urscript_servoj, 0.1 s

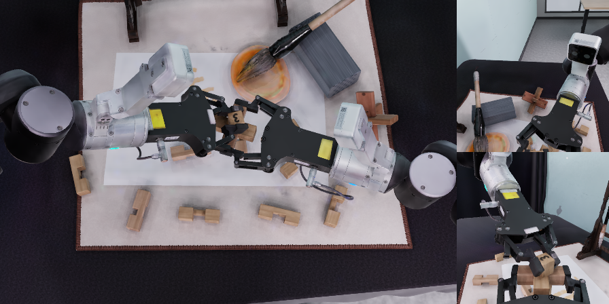R joints 38 47 -77 -87 54 -29 25, 411 -10 139, 34 94 0, 94 -34 1, 61. L joints -63 51 83 -101 -54 16 -27, 415 -5 162, 19 -84 -51, -98 -21 -3, 17. Camera 143 -5 860, 31 1 -95, -3 -100 -2
servoj([0.6655, 0.8183, -1.3399, -1.5123, 0.9363, -0.5126, 0.4396]) # right
rq_move(34) # right
servoj([-1.0916, 0.8956, 1.4407, -1.7625, -0.9470, 0.2752, -0.4650]) # left
rq_move(192) # left

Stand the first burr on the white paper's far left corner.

servoj([0.7394, 0.7612, -1.3375, -1.3666, 1.0101, -0.5128, 0.6864]) # right
rq_move(185) # right
servoj([-1.1503, 0.8403, 1.4597, -1.6291, -0.8950, 0.2121, -0.6737]) # left
rq_move(255) # left
